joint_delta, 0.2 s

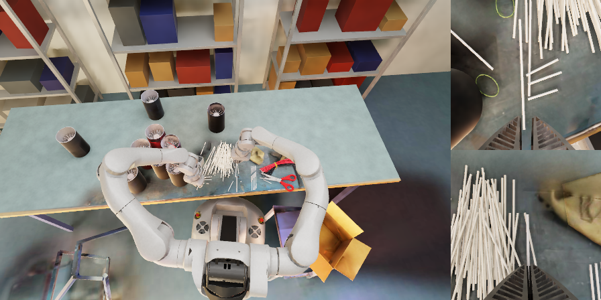R joints 17 -21 -120 -77 173 -31 -52, 563 -23 56, 13 11 -99, -2 -99 -11, 1. L joints -40 46 147 -120 -153 30 41, 408 185 43, 8 -3 -100, -25 -97 1, 13. Camera -99 10 1364, 49 3 -87, 7 -100 1

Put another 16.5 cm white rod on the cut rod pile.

R463512547531473501500499 L509502503501509493496501
